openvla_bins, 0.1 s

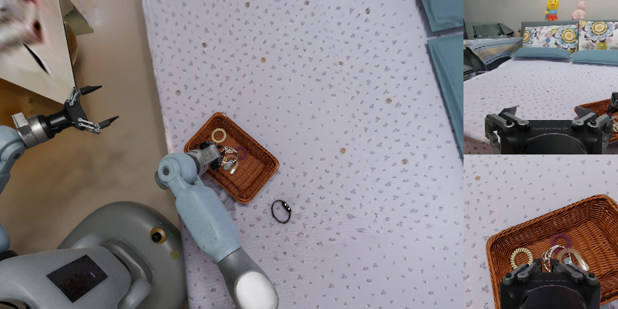R -30 -17 1105, 37 -20 91, 48 88 0, 15. L -353 -156 948, 83 -44 35, 50 86 -11, 104. Camera 1166, 0 -13 -99

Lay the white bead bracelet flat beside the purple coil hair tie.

128 133 126 123 134 132 38 128 128 128 128 128 128 255
